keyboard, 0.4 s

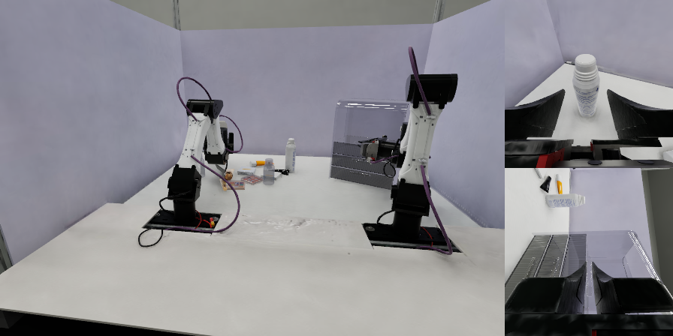R 407 233 985, -73 0 69, 2 -100 2, 9. L -174 316 1286, -24 -9 97, 97 2 24, 86. Camera 403, 0 32 95, 100 0 0

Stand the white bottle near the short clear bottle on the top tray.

R> x9 L> a2 f4 w6 x41
